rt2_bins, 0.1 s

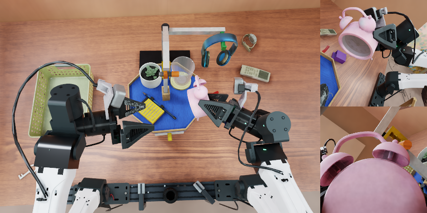R 247 -87 296, 47 88 7, 53 -22 -82, 83. L 190 72 346, 17 -97 -19, -77 -25 59, 93. Camera 33 31 895, 32 0 -95, -2 -100 -1

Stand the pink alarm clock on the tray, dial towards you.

0 124 137 133 131 129 136 141 128 128 128 128 128 128 0
